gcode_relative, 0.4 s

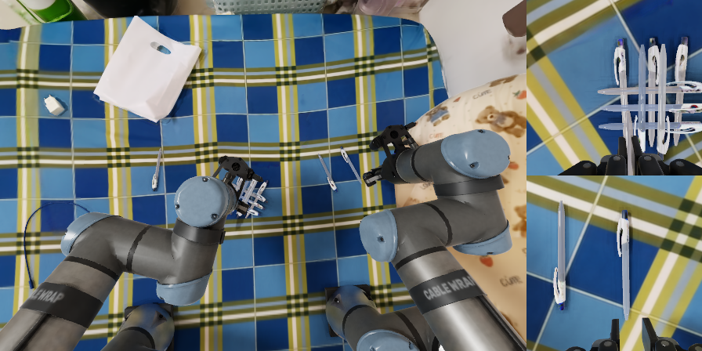R 412 -384 97, 0 0 -100, 39 -92 0, 23. L 371 38 89, 0 0 -100, -52 -85 0, 7. Camera 370 -43 718, 10 -4 -99, -7 -100 3

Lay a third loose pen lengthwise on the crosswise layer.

T1 G91 G1 X11.5 Y4.7 Z-28.9 A0.0 B0.0 C0.0 S22.1
T2 G91 G1 X20.9 Y-12.2 Z-19.3 A0.5 B0.3 C0.1 S0.4
